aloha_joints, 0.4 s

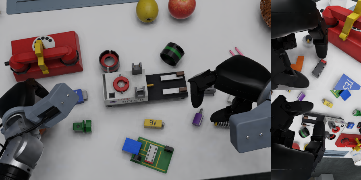R joints -8 -45 -2 -30 -11 2 49, 216 -113 192, -24 37 -90, 69 71 11, 28, tips 4 66 127, 3 100 122, -41 42 60. L joints -12 45 -26 3 5 42 12, 302 211 28, 8 -38 -92, -95 -30 5, 47, tips 3 -56 120, -1 -116 127, -40 -49 61. Camera 54 30 776, 34 -3 -94, -8 -100 0
[-0.202, 0.778, -0.452, 0.045, 0.095, 0.740, 0.202, 0.49, 0.003, -0.056, 0.120, -0.001, -0.116, 0.127, -0.040, -0.049, 0.061, -0.131, -0.777, -0.031, -0.530, -0.185, 0.042, 0.858, 0.29, 0.004, 0.066, 0.127, 0.003, 0.100, 0.122, -0.041, 0.042, 0.060]

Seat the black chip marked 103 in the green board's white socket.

[-0.215, 0.778, -0.435, 0.049, 0.103, 0.721, 0.218, 0.56, 0.003, -0.057, 0.120, -0.001, -0.116, 0.127, -0.040, -0.049, 0.061, -0.131, -0.777, -0.031, -0.530, -0.185, 0.042, 0.858, 0.35, 0.004, 0.067, 0.127, 0.003, 0.100, 0.122, -0.041, 0.042, 0.060]
